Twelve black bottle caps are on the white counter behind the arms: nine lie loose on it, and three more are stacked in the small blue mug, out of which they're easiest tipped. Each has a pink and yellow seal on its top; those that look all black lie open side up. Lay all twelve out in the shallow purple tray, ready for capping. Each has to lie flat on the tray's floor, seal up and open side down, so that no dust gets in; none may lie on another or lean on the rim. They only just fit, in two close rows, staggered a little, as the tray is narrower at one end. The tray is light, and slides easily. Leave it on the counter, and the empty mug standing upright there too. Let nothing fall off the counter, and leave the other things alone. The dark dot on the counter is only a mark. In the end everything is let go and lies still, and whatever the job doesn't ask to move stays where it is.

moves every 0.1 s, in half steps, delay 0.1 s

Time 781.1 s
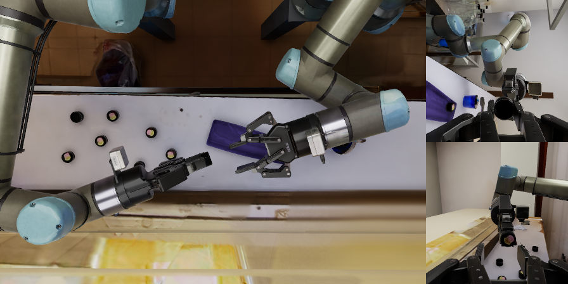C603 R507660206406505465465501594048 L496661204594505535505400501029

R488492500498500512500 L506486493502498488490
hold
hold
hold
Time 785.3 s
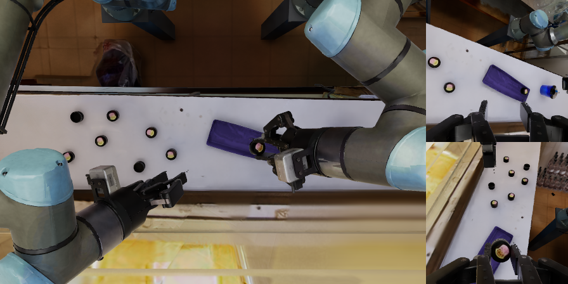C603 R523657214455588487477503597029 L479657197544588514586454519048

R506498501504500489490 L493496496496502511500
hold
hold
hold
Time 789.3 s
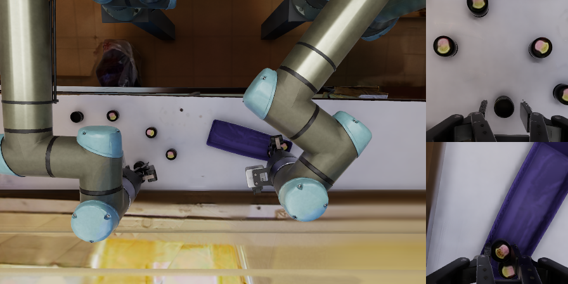C603 R539707198500600500481500598029 L448709186500600500598500518048

R505500497 L500508500500500500460
R500500500500502500514 L500502500500500500460
R500500500500502500508 L500500500500498500468
R500500500500500500511 L500500500500498500471
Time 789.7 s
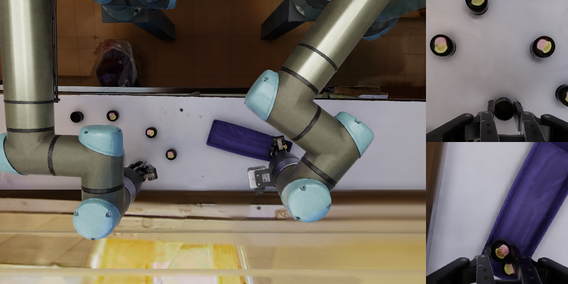C603 R539707197500600500482500598032 L448710186500600500598500518029

R500498500 L500500500500500500471
R500486500500500500510 L500488500500500500471
R500472500500500500509 L500476500
R487462503495500515508 L519462506505498485490
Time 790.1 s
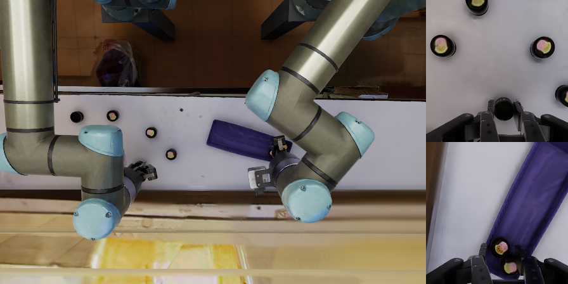C603 R539706197500600500482500598044 L448709186500600500598500518029

R476460507492498531500 L538458512508498469490
R469458510487496544500 L552454515513496458490
R469456510489496545500 L552452515511496455490
R469456510487496542500 L552452515511496455490
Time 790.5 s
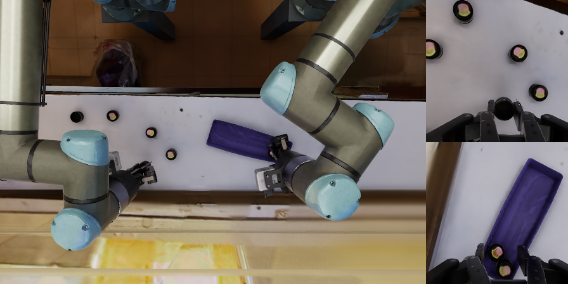C603 R535699198481598495480501598048 L455701189519598506596481519029

R467456510487496542500 L552452515511496455490
R469456510487496542500 L552452515511494457490
R469456510489496545500 L553452513511494457490
R469454510489496543500 L552452515511496457490
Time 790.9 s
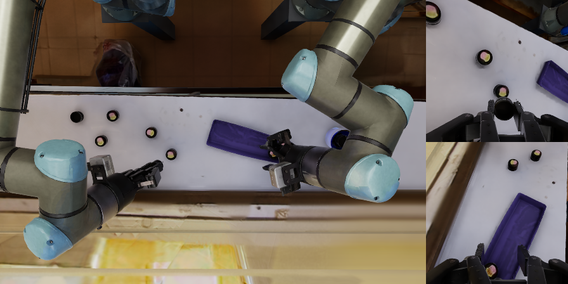C603 R529691200455588486477503597048 L464693192545588514586453519029

R469456510487496542500 L550452514513496458490
R469454510487496542500 L550452514513496458490
R469456510487496544500 L551452512511496457490
R469454510489496543500 L550452514511496457490
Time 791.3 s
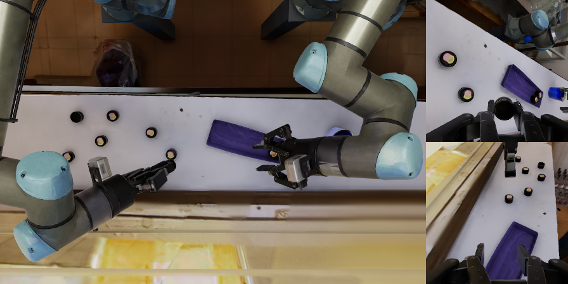C603 R523681202431569478473504596048 L475683195568569523568428516029

R469456510489496543500 L550450514511496457490
R471454511489496543500 L550450514511496457490
R471456511487496544500 L550450514511498455490
R471456511487496542500 L548450514511496455490
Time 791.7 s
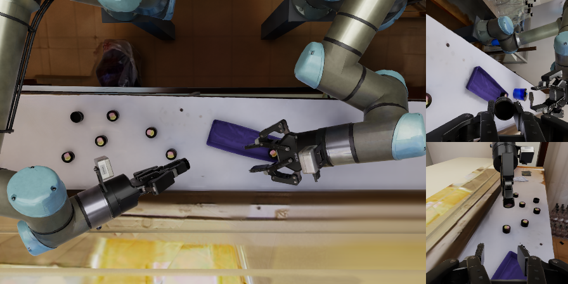C603 R517673203416546471469503595048 L484674198584546529545411511029

R469458510487496542500 L549450512511496457490
R469456512489498543500 L549452512511496457490
R469456512489498543500 L550452514511496457490
R471456511489498543500 L550452514511496457490
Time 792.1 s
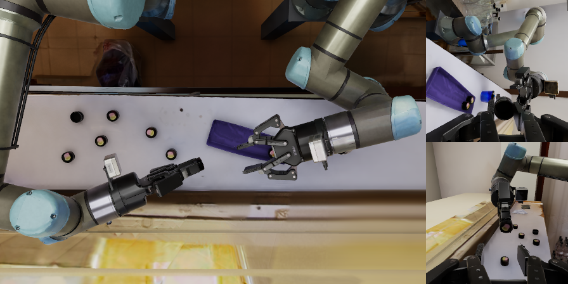C603 R513665205408522467467502594048 L492666201592523533522403505029

R471458511489496543500 L550450514511496457490
R480474506492498527500 L531470508508498473490
R491490504498498512500 L514488503502500488490
R500502500
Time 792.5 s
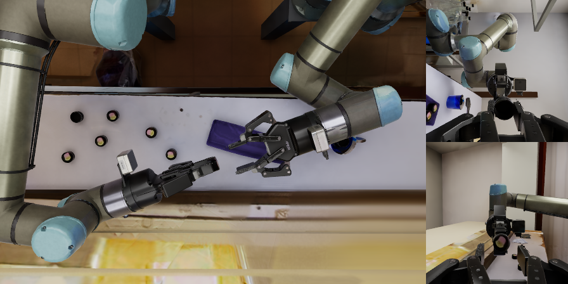C603 R508659206406500465465500594048 L499659203593500536500400499029

hold
hold
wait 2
R490500498 L508500502
R480498496 L517500506
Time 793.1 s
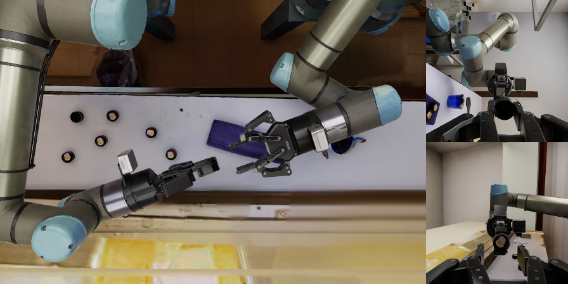C603 R508659206406499465465500594048 L499659203594500535500400500029

R475496493 L525500509
R475496493 L525500509
R485498495500500500460 L515500505
R493500496500500500460 L505500503
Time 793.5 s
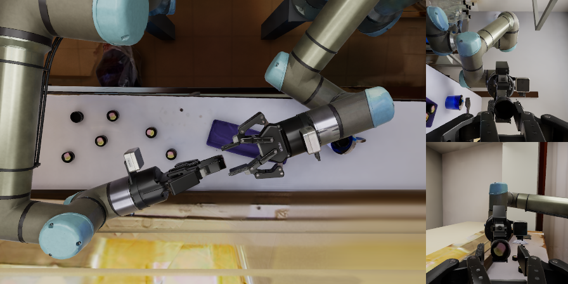C603 R504659206406499465465500594047 L503659204594500535500400500029

R500500498500500500460
R500500500500500500470
R500498500500500500471
R500498500500500500471
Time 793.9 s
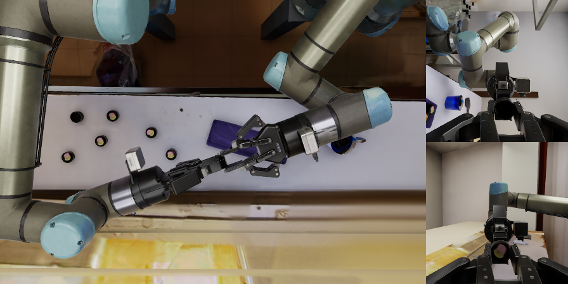C603 R504659205406499465465500594029 L503659204594500535500400500029

R500498500500500500471 L502500500500500500519
L502500500500500500519
R504500501 L498500500500500500519
R508498502 L492500498500500500514
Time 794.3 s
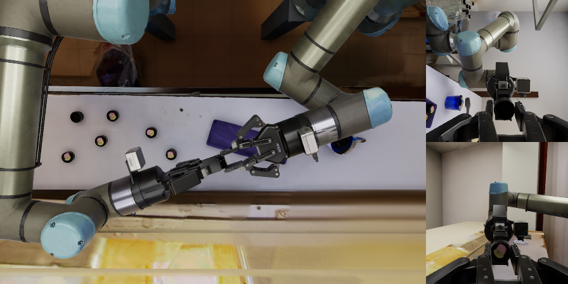C603 R504659205406500465465500594029 L504659204594500535500400500047

R519500506 L481500494
R525500509 L475500491
R521502508 L481500492
R517500508503502486490 L483500492495500513500
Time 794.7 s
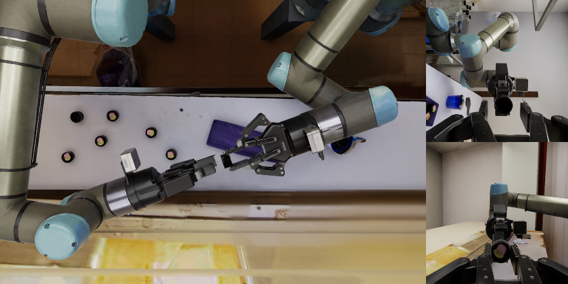C603 R507659206406499465465500594029 L501659204594500535500400500048

R517502508508502473490 L483502492493502525500
R521500508510504461490 L479502492490504539500
R519502508510504459490 L483502492490504541500
R521496508511504457490 L479496492487504544500
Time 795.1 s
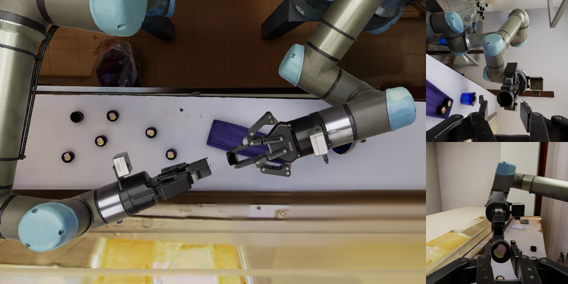C603 R510659207407517467466501594029 L497660202593517533517402504048

R524490511511504455490 L477490491487504544500
R527484509511504455490 L475486491487504544500
R524484511511504455490 L475488491489504545500
R525486509511504457490 L475486491487504544500
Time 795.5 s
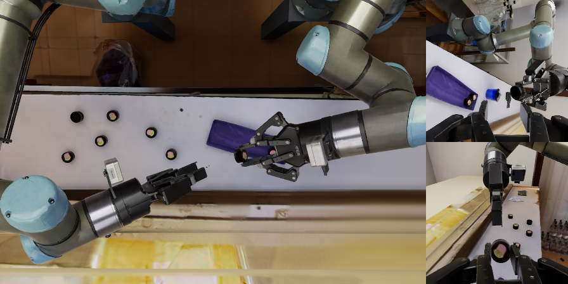C603 R515658209417548472470503595029 L493658200583548528547412512048

R524486511513504458490 L475486491487504544500
R517492506508502473490 L485490495492502527500
R505496503502500488490 L492496498498500512500
hold
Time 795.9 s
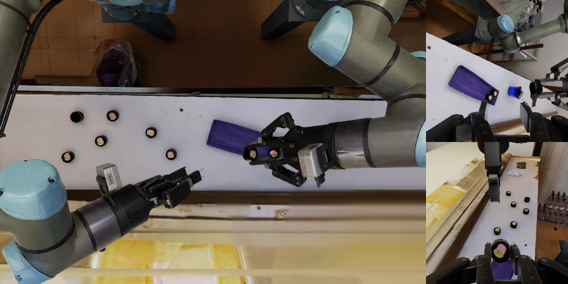C603 R518656211427564476472504596029 L489656200573564524563424515048

hold
hold
hold
L488508500497500504500
L454532503491500513500
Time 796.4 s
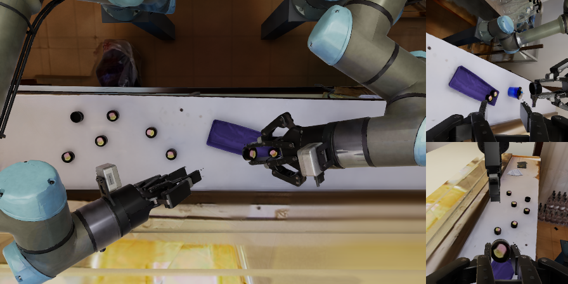C603 R518656211427564476472504596029 L489657199572565524563424516048

L404564509485500525500
L356594518480500539500
L318614524477502551500
L293626535476504558500
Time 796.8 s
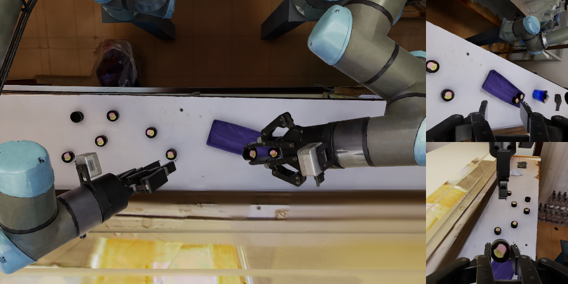C603 R518656211427564476472504596029 L470669201560578517575438522048

L278628547479508563500
L280622559483510564500
L297608565488512561500
L325588567493512554500
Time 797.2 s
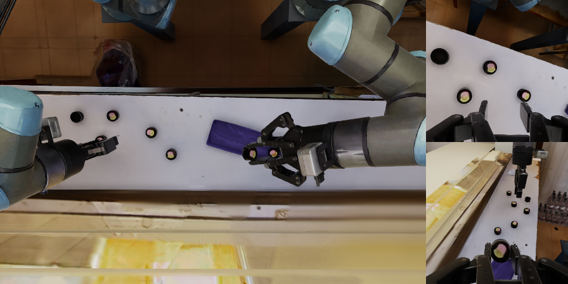C603 R518656211427564476472504596029 L426694211520598502595480523048

L366564558496510542500
L416538540498508528500
L465516520500504512500
L493504505
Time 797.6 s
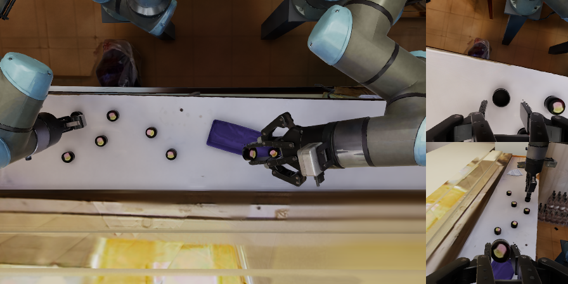C603 R518656211427564476472504596028 L408702219500600500598500518048

hold
hold
hold
R501514494503500495490
R504550482508498481490
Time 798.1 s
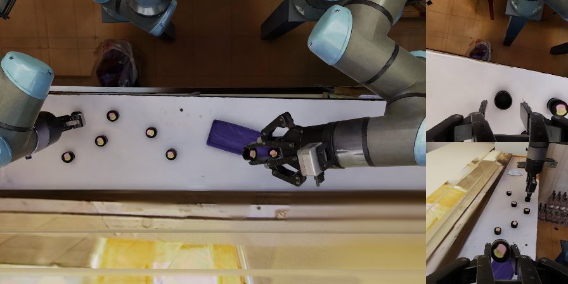C603 R518656211428565476472504596028 L408702219500600501598500518048

R510596469516498462490
R521636466521498445490
R537656471524502433490
R551658482523506425490
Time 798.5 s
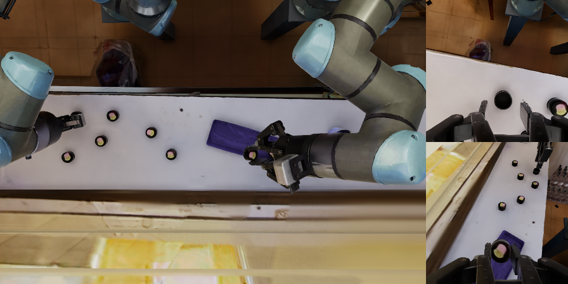C603 R521678205451586485471501596028 L408702219500600500598500518048

R561640492521510425490
R564612499518514430490
R557580501514514444490
R538546502510512463490
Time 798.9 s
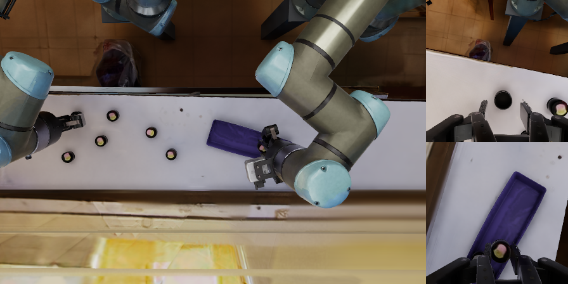C603 R533700204492600498479500598028 L408702219500600500598500518048

R516518501506506483490
R504504501
hold
hold
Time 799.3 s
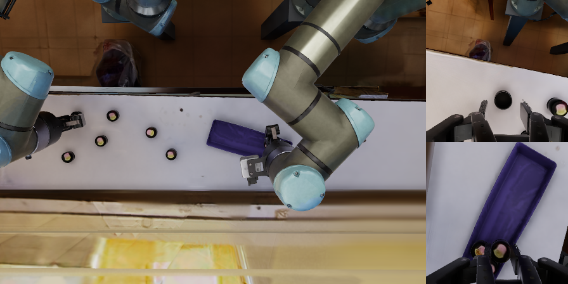C603 R535702205500600500482500598028 L408702219500600500598500518048

hold
R502510500 L500510502
R502518500 L500520502
R502524498 L501530504
R502522498 L501530504
